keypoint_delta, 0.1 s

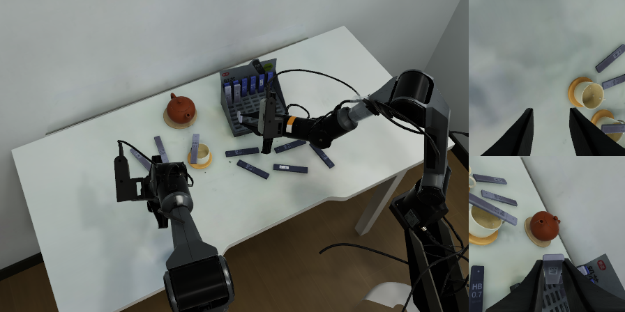R 33 975 744, -84 33 43, 7 -72 69, 17. L -185 957 497, -28 92 27, -13 -32 94, 31. Camera 1123, 0 84 54, 100 0 0

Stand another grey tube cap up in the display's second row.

R503509508505481529511507511 L500500500499499504501502496
